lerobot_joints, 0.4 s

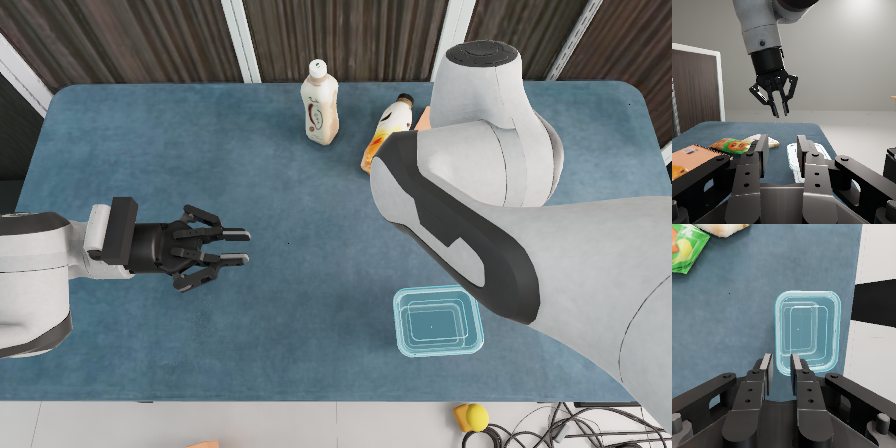R joints -5 4 16 -125 -2 115 52, 469 -166 199, -24 -5 -97, -97 -7 25, 18. L joints 20 18 1 -134 -74 82 108, 449 147 232, 4 -100 -1, -100 -4 1, 27. Camera 198 -20 873, 41 3 -91, 3 -100 -2
{"right_j1.pos": -5.3, "right_j2.pos": 4.3, "right_j3.pos": 15.8, "right_j4.pos": -125.2, "right_j5.pos": -1.9, "right_j6.pos": 115.0, "right_j7.pos": 52.2, "right_grip.pos": 21, "left_j1.pos": 19.5, "left_j2.pos": 17.8, "left_j3.pos": 1.0, "left_j4.pos": -134.4, "left_j5.pos": -73.7, "left_j6.pos": 81.7, "left_j7.pos": 108.3, "left_grip.pos": 32}

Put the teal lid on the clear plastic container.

{"done": true}
